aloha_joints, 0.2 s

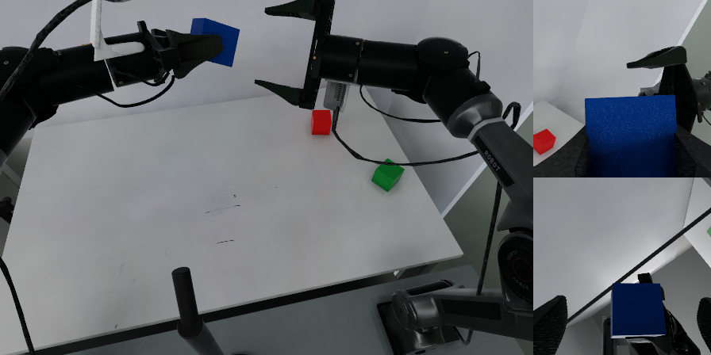R joints 2 75 -67 86 59 37, 316 -100 419, 50 87 -5, -55 27 -79, 94. L joints -21 84 -84 -84 53 57, 315 -12 436, 32 -94 -11, -84 -34 42, 47. Camera -107 -14 700, 58 -11 -81, -19 -98 -1
[-0.366, 1.466, -1.463, -1.458, 0.919, 0.995, 0.50, 0.031, 1.312, -1.174, 1.507, 1.037, 0.650, 1.00]

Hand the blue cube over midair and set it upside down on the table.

[-0.359, 1.488, -1.471, -1.562, 0.929, 1.018, 0.02, 0.029, 1.286, -1.192, 1.573, 1.134, 0.645, 1.00]
